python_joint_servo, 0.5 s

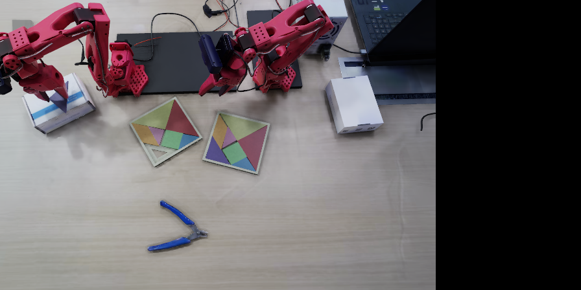R joints 63 -26 31 87 -20, 59 -318 76, -3 5 -100, -8 100 5, 38. L joints 75 -48 65 51 -1, 44 37 47, 11 -35 -93, -20 91 -36, 46. Camera 388 24 622, -34 2 -94, 4 100 1
right.servo_j([1.097, -0.449, 0.542, 1.525, -0.343])
right.gripper.move(0.038)
left.servo_j([1.304, -0.831, 1.127, 0.896, -0.009])
left.gripper.move(0.046)

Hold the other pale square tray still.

right.servo_j([0.650, -0.329, 0.389, 1.533, -0.449])
right.gripper.move(0.034)
left.servo_j([1.308, -0.661, 1.024, 0.819, -0.005])
left.gripper.move(0.045)
